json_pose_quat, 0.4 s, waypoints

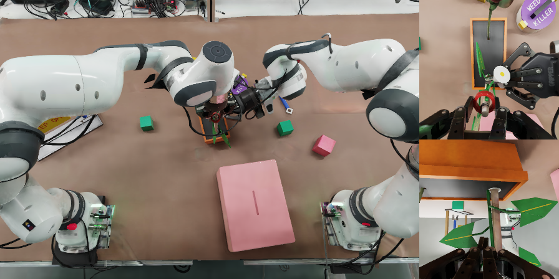R 337 -8 166, -36 88 -31, -93 -38 0, 0. L 307 0 221, -1 0 -100, 22 -98 0, 36. Camera -77 22 1045, 34 0 -94, -1 -100 0
{"right": {"position": [0.337, -0.008, 0.166], "rotation": [0.329, -0.670, 0.452, 0.489], "gripper": 0.000}, "left": {"position": [0.307, 0.000, 0.221], "rotation": [0.000, 0.994, 0.108, -0.005], "gripper": 0.036}}

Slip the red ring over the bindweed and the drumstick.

{"right": {"position": [0.337, -0.007, 0.166], "rotation": [0.329, -0.670, 0.451, 0.489]}, "left": {"position": [0.308, -0.001, 0.203], "rotation": [-0.004, 0.994, 0.108, -0.003], "gripper": 0.000}}
